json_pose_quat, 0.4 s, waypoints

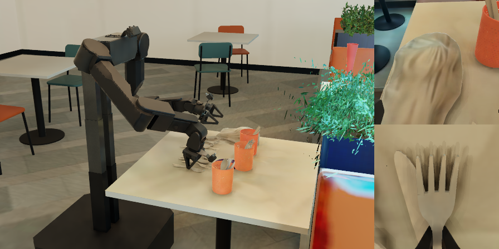R 418 -130 16, -27 2 -96, -9 -100 0, 7. L 440 251 117, 92 5 -38, 4 -100 -2, 99. Camera 1003 -1722 833, -33 88 -34, 94 35 0
{"right": {"position": [0.418, -0.130, 0.016], "rotation": [0.005, -0.990, 0.046, 0.134], "gripper": 0.007}, "left": {"position": [0.440, 0.251, 0.117], "rotation": [0.022, -0.830, -0.011, -0.556], "gripper": 0.099}}

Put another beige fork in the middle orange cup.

{"right": {"position": [0.421, -0.128, 0.054], "rotation": [0.002, -0.994, 0.046, 0.100], "gripper": 0.002}}
